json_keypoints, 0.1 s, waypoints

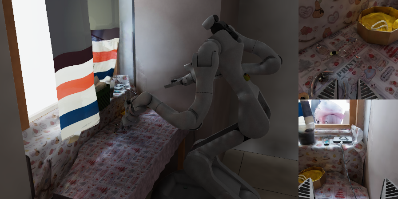R 334 -275 217, 93 -4 -37, -4 -100 1, 119. L 501 71 20, 49 -51 -70, -72 -70 0, 32. Camera -281 1666 847, 34 -87 -34, -93 -36 0
{"right": {"points": [222.4, -270.2, 261.5, 336.7, -206.0, 216.3, 330.8, -344.8, 217.8]}, "left": {"points": [442.4, 132.4, 104.1, 482.6, 52.8, 19.7, 520.0, 89.0, 19.5]}}

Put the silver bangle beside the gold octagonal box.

{"left": {"points": [442.8, 134.0, 100.7, 483.0, 54.6, 15.8, 521.5, 92.3, 15.9]}}
